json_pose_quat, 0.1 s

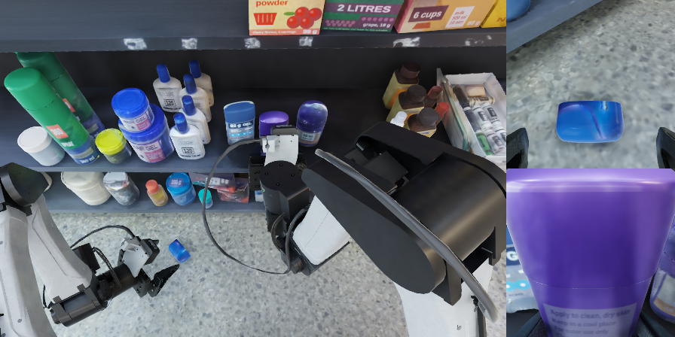R 426 -35 49, 98 7 -20, 7 -100 1, 51. L 277 220 -202, 60 -63 -49, -71 -70 2, 83. Camera 54 4 554, 53 0 -85, 0 -100 0
{"right": {"position": [0.426, -0.035, 0.049], "rotation": [0.019, -0.774, -0.029, -0.632], "gripper": 0.051}, "left": {"position": [0.277, 0.220, -0.202], "rotation": [0.202, 0.797, -0.330, 0.463], "gripper": 0.083}}

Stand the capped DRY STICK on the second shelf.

{"right": {"position": [0.431, -0.045, 0.047], "rotation": [-0.001, -0.769, -0.006, -0.639], "gripper": 0.009}, "left": {"position": [0.277, 0.220, -0.201]}}
